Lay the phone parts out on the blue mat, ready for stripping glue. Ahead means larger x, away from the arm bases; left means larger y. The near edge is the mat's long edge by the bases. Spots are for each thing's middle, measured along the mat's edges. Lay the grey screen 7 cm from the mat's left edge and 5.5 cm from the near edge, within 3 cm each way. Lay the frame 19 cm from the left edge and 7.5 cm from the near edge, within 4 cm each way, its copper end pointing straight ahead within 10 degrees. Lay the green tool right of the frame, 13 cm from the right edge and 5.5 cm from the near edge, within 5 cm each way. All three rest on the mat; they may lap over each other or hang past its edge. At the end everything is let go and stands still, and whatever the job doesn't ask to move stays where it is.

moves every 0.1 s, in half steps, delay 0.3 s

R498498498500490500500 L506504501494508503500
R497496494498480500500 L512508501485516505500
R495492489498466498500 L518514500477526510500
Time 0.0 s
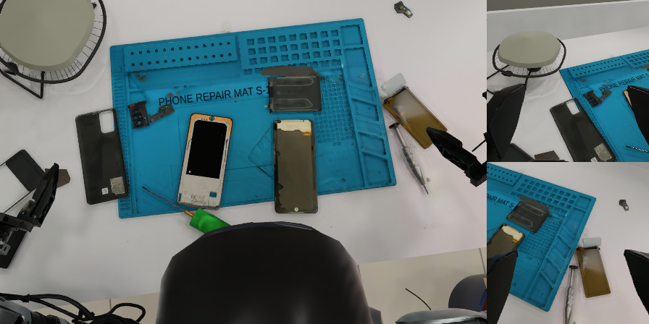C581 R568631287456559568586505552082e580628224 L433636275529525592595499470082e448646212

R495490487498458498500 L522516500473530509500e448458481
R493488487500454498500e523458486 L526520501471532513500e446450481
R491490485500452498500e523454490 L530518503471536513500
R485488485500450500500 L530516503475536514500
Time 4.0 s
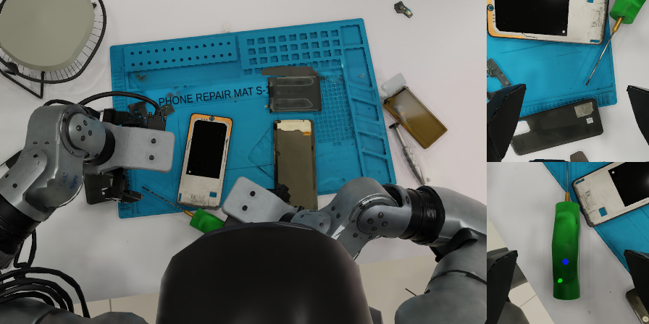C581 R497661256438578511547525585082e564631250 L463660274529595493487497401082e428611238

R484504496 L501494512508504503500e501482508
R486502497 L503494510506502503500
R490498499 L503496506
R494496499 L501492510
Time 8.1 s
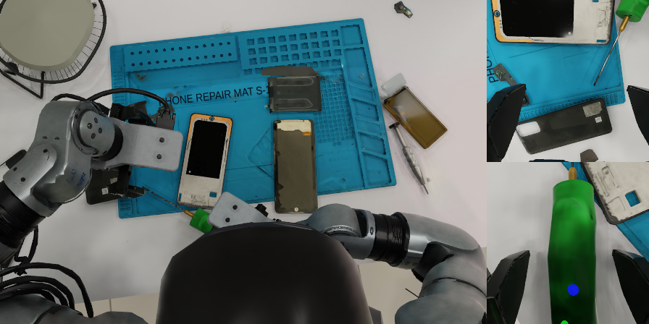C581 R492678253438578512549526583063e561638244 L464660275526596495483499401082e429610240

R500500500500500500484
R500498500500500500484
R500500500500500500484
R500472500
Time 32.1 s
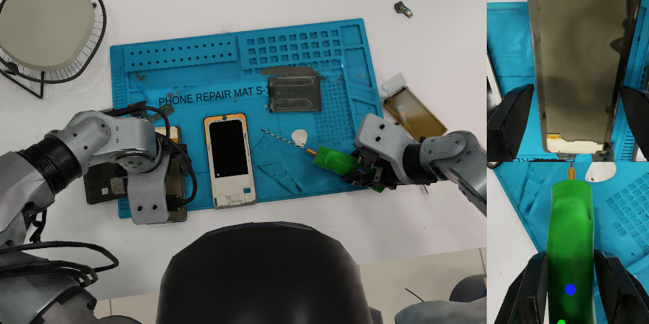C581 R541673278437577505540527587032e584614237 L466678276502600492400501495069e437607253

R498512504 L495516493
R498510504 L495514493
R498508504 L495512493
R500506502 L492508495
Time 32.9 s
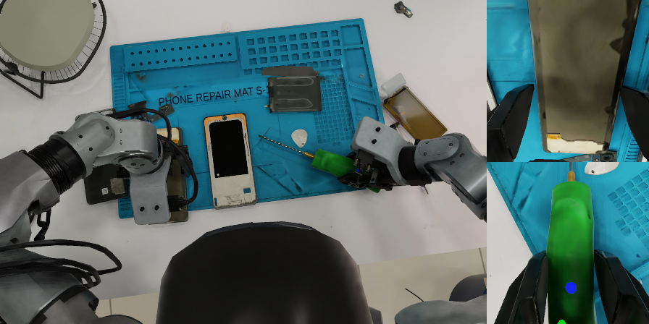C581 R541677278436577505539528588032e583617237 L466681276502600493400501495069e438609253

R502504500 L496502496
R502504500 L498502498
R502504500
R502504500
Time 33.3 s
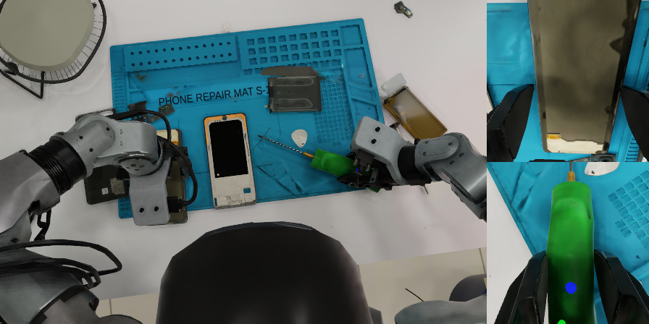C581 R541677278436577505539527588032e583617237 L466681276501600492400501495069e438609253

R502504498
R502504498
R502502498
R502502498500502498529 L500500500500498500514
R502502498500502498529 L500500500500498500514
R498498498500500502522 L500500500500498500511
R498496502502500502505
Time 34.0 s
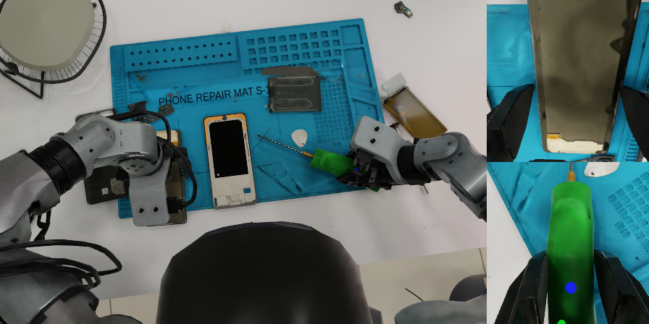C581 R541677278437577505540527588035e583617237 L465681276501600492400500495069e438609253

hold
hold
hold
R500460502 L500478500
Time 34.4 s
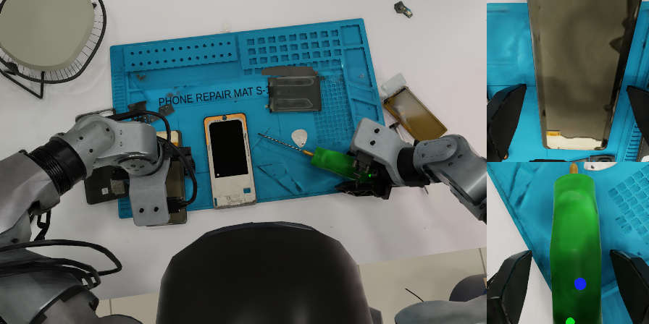C581 R541678278437577505540527588059e583617237 L465681276501600492400500495081e438609253

R500422502 L500458500
R510420501 L488456499
R516442500 L476470494
R536452503 L452476493500498498500
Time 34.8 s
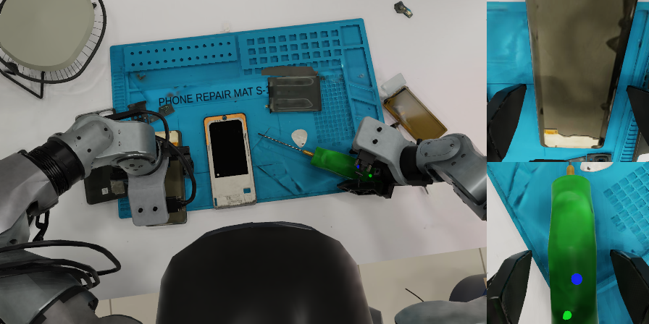C581 R542674278438578506541525588059e584615237 L464680276500600492400500493081e437608253

R549446509 L440472494
R551446513 L438474498502498500500
R539456512 L436474498
R529464511 L432472497500498500500
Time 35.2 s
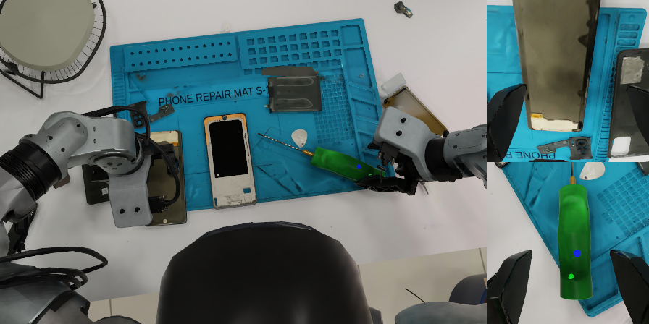C581 R548664278438579505541526587059e586606235 L458674275501600492400500491081e434604249

R523472508 L432472497
R513480507 L438476496500498500500
R506488505 L446480497
R500492504 L452482497500498502500
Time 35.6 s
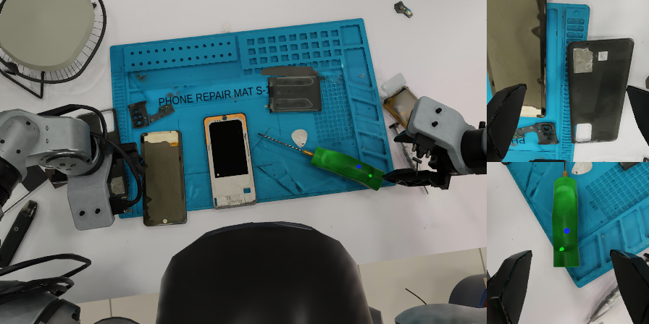C581 R555658279438578505540526588059e587600234 L447669274501600492401501489081e431601244

R500494502 L460484498
R500496502 L466486499
R500496504 L476490500500498500500
R500496504 L480492500
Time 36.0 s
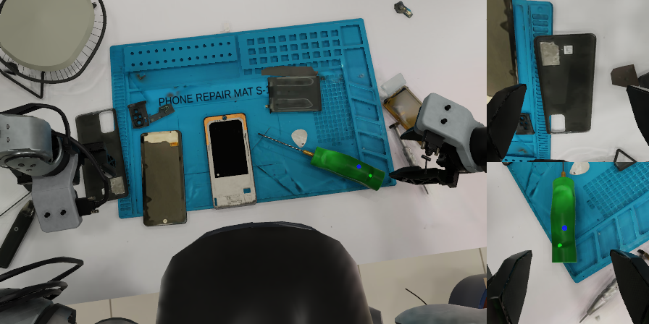C581 R556656280437578505540526588059e587599233 L438666274502600492401501488081e430599242

L482494500
L482494500
L482492500
L482492500
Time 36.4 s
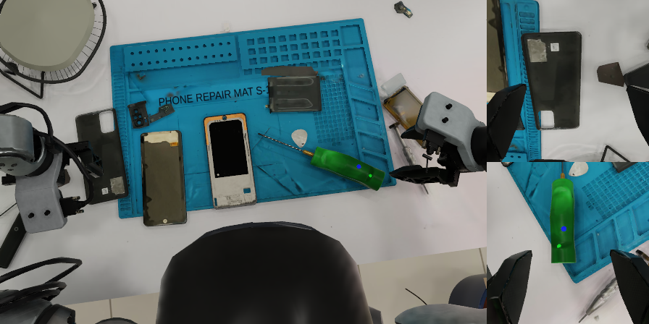C581 R556656280437577506540526588059e587599233 L434665273502600492401501487081e430599241

L482492500
L486496501
L492498501
L496498500
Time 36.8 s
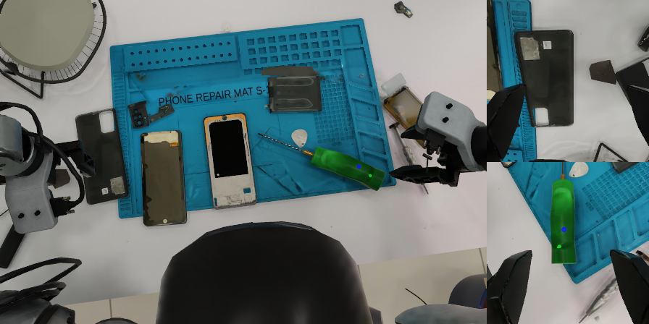C581 R556656280437577506540526588059e587599233 L432664273502600492401501487081e430598241

hold
hold
hold
hold
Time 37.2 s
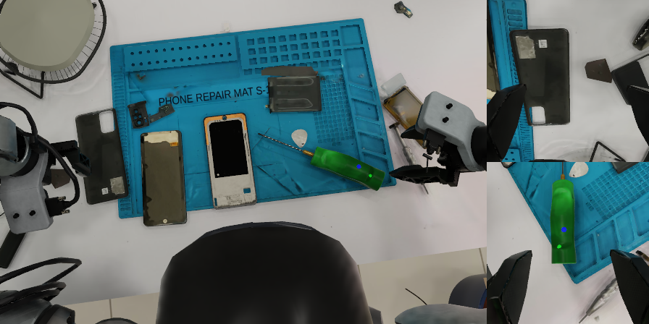C581 R556656280437577506540526588059e587599233 L431663273502600492401501487081e430598241

hold
hold
hold
hold
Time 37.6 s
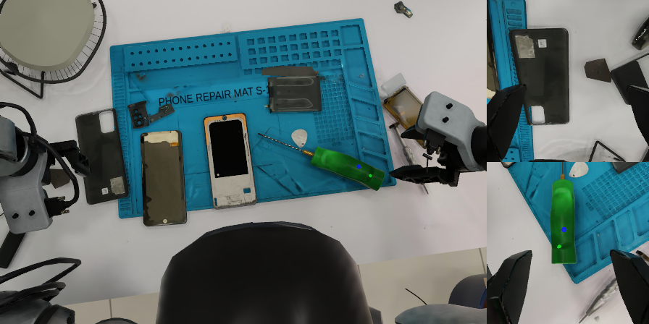C581 R556656280437577506540526588059e587599233 L430663273502600492401501486081e430598241

hold
hold
hold
hold
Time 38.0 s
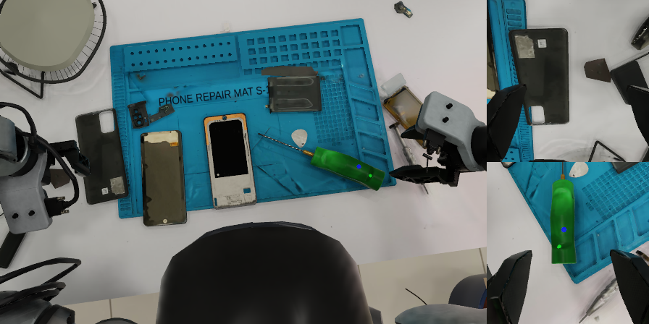C581 R556656280437577506540526588059e587599233 L430663273502600492401501487081e430598241

hold
hold
hold
hold
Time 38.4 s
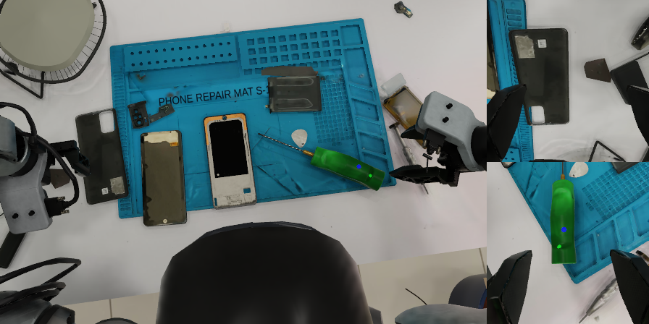C581 R556656280437577506540526588059e587599233 L430663273502600492401501487081e430598241

done
